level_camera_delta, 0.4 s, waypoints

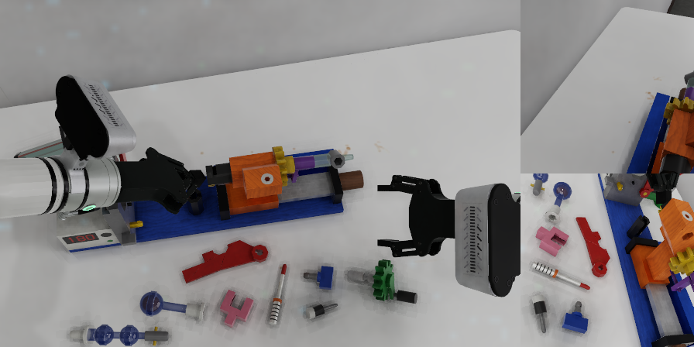R 163 672 285, -59 73 35, 0 -43 90, 61. L -83 675 338, 63 68 37, 54 -4 -84, 0. Camera 785, 0 89 46, 100 0 0

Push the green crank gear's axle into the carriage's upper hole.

R541520440457534481501 L500500500500500500500
